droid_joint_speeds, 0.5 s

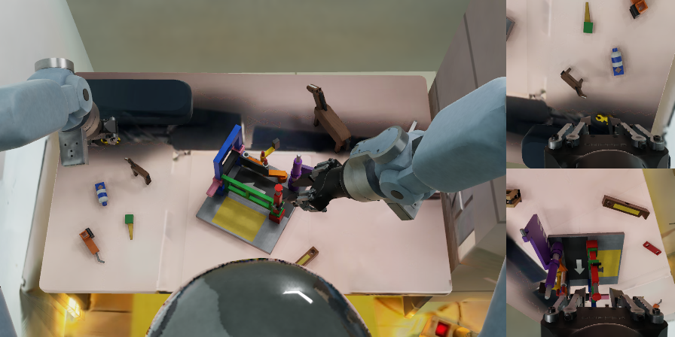R joints 60 67 -141 108 -70 -15 6, 452 -112 166, 29 49 -82, -81 58 6, 35. L joints -45 -73 131 -68 18 -23 8, 624 224 105, 26 -7 -96, 2 100 -7, 26. Camera 5 8 1215, 43 -5 -90, -11 -99 0

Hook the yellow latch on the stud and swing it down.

[0.24, 0.05, 0.10, -0.22, 0.38, 0.67, 0.60, 0.64, 0.28, -0.08, -0.11, 0.36, -0.16, 0.12, 0.26, 0.74]
